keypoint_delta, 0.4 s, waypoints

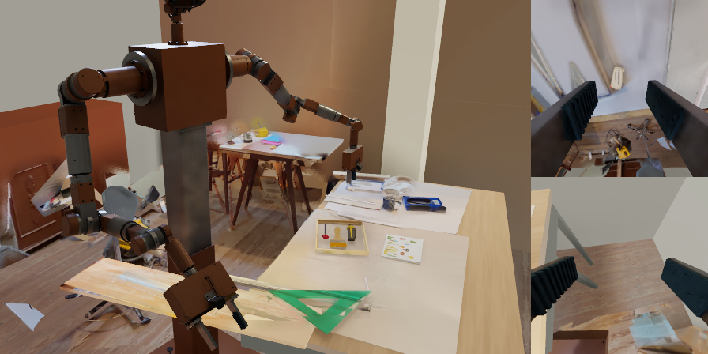R -90 726 912, 56 67 -49, -66 1 -75, 88. L 428 808 2187, 0 100 0, -53 0 -85, 50. Base. Camera 873, 0 34 94, 100 0 0

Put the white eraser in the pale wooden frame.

R500500500500500500500500500 L499499504502501505497500497 B500500501
